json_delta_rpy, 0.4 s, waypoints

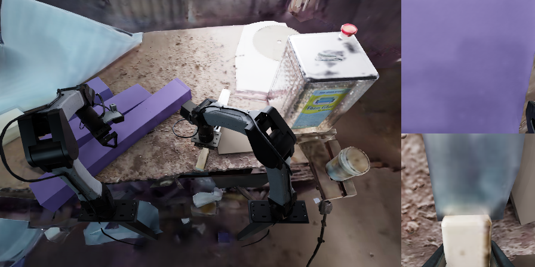R 241 -51 43, -4 -4 -100, -28 -96 5, 32. L 271 349 65, -10 -15 -98, -69 -70 18, 98. Camera -170 -34 885, 49 1 -87, 1 -100 -1

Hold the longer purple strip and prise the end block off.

{"right": {"position": {"x": -1.2, "y": -14.0, "z": -18.1}, "rotation": {"roll": 2.0, "pitch": -1.8, "yaw": -2.8}, "grip": 0.00}, "left": {"position": {"x": 1.6, "y": 0.9, "z": -9.7}, "rotation": {"roll": 2.9, "pitch": -3.2, "yaw": -0.3}}}
